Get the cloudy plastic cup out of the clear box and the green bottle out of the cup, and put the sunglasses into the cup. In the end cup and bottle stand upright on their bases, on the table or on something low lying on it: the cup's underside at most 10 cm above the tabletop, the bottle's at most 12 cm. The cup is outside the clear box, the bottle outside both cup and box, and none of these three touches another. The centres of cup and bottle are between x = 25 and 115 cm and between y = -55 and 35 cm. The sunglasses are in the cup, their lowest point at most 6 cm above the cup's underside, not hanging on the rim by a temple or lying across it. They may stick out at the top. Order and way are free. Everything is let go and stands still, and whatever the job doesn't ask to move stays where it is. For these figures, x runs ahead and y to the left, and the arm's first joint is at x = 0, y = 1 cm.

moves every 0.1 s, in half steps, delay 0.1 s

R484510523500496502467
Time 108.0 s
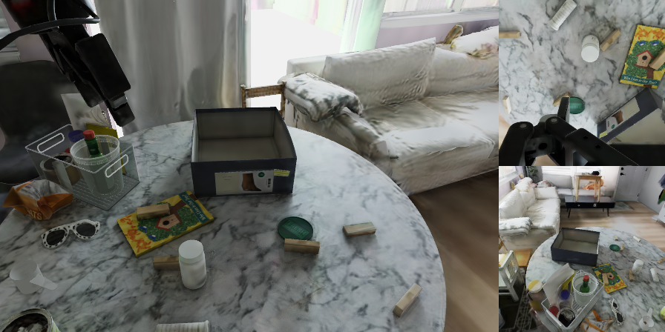C536 R461552346521597510432508572088e356479262

R467520547497490503467
R454530569497486505469
R459526564497488505479
R460528568499488506488
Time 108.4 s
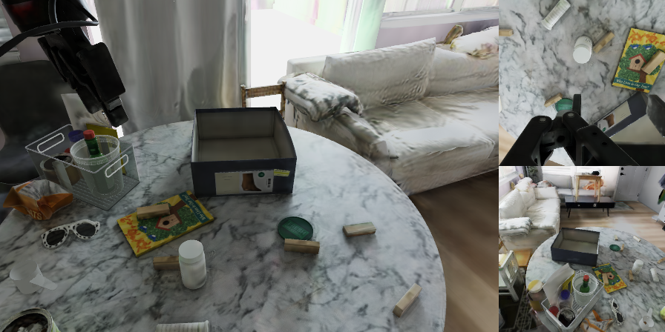C536 R456554351519598509428508569063e357478263

R460528570499488506500
R457528580499486506500
R464522569499490506500
R465522574499490506500
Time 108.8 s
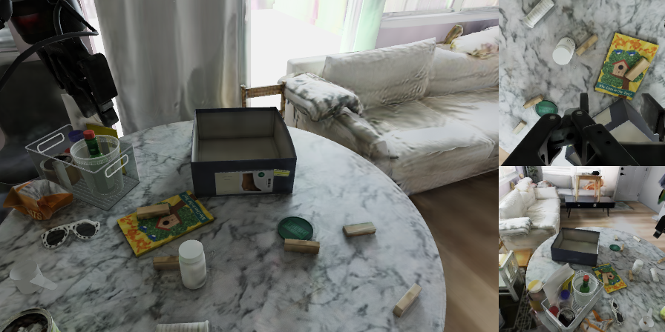C536 R450559360517598508423508563055e359478266

R464520577499490506500
R459522587499488506500
R467518574500490506500
R466520578500490506500
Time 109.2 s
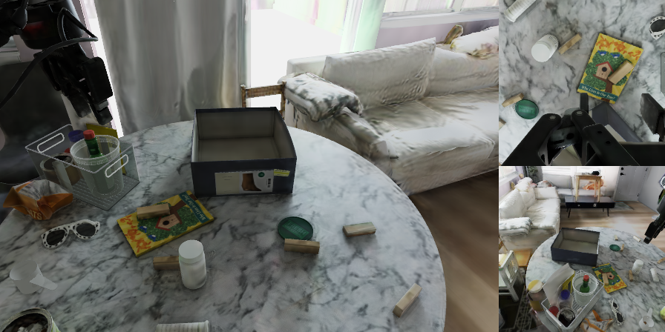C536 R443564369514599507418508557055e362477270

R465522580499490506500
R459524587498488508500
R466518576499490506500
R466520578499490506500
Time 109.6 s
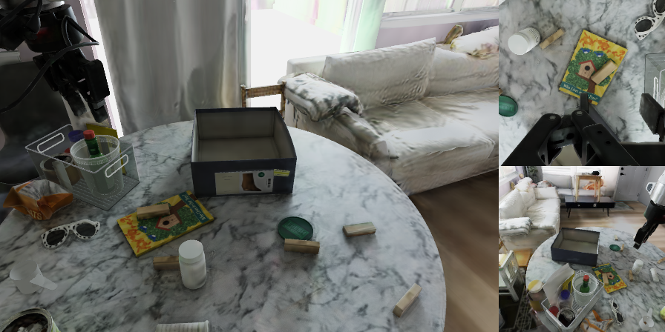C536 R438567377512599506415507552055e365477274

R463522581498488508500
R457524588498488508500
R466520576498490508500
R463522579498490508500
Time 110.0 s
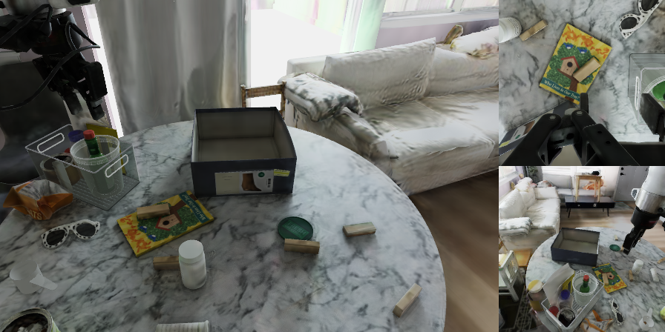C536 R431572388509599505411506545055e368478281

R463522581498488508500
R455524590498488508500
R462518577498490508500
R461522579498488508500
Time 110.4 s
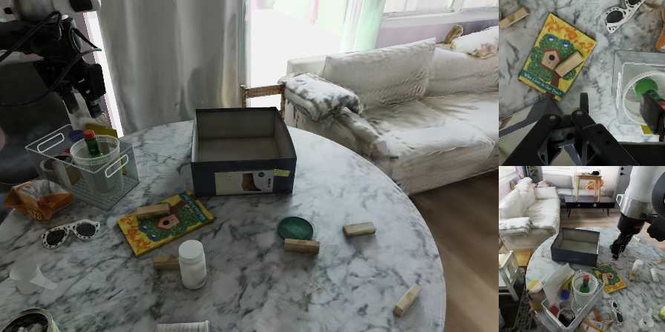C536 R424576397507600503408505539055e372479289

R461522581498488508500
R456524584496488509500
R462520575496490507500
R466518568496490507500
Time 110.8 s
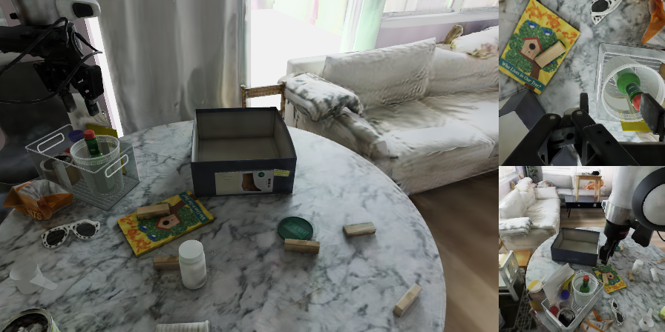C536 R418580407505600503406503533055e374481296

R471514559496492507500
R475510551496492507500
R477506544497492505500
R480504538495494505500
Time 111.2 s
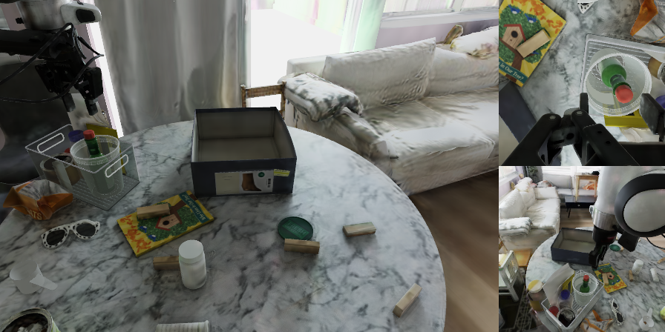C536 R414583414503600502404502529055e377483302

R484502531495494505500
R487500528495494505500
R489500526497496503500
R490500524497494503500
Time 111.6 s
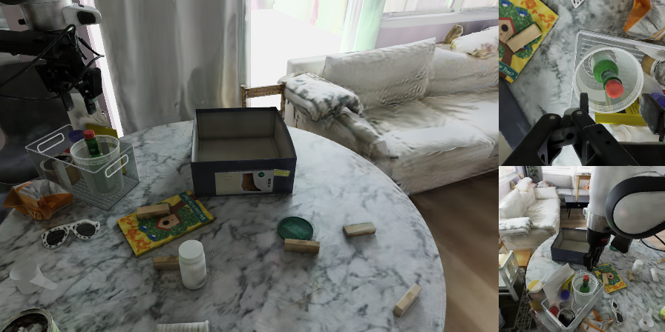C536 R411585418501600502404501527055e378485306

R490500524497494503500
R491498520497496503500
R494496515495496503500
R498494510
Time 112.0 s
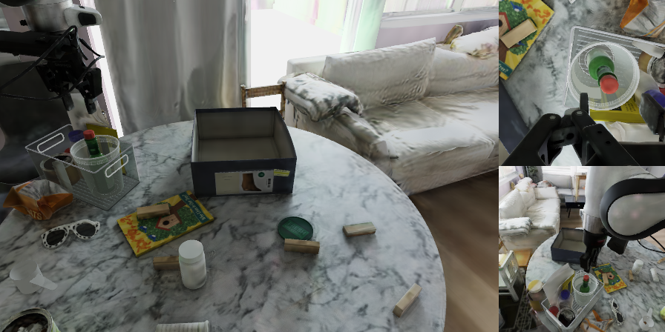C536 R410585420501600501403500526055e379485308

R498492508
R498492508
R499492506
R499494506
